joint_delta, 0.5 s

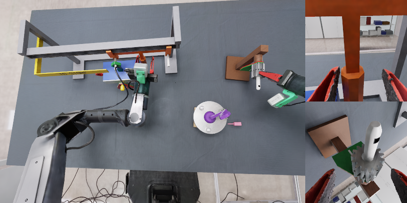R joints 29 100 -65 -9 -36 -123, 469 -398 190, 55 39 -74, 15 82 55, 63. L joints -8 159 -68 122 84 -88, 548 52 196, 99 -13 -6, -13 -99 -3, 51. Camera 304 -8 717, 15 7 -99, -2 -100 -7

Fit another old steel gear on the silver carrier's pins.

R475543477470512523501 L500500500500500500501
